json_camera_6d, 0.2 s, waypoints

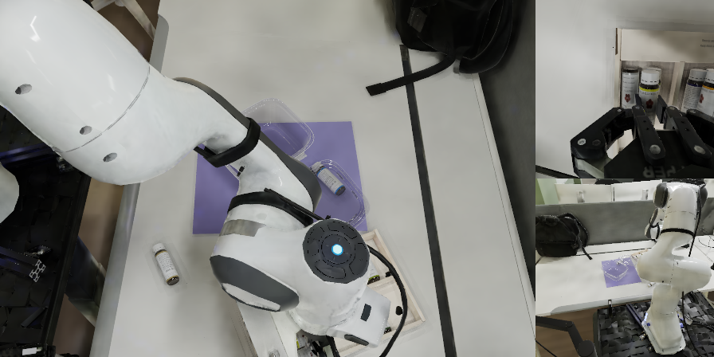R 66 250 824, -1 52 86, -37 -80 47, 23. Camera 878, 0 -53 -85
{"arm": {"position": [0.066, 0.250, 0.824], "rotation": [-0.928, 0.312, -0.203, -0.372, -0.798, 0.475], "gripper": 0.023}}

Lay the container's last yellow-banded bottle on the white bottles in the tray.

{"arm": {"position": [0.070, 0.258, 0.825], "rotation": [-0.932, 0.311, -0.188, -0.363, -0.790, 0.494], "gripper": 0.000}}
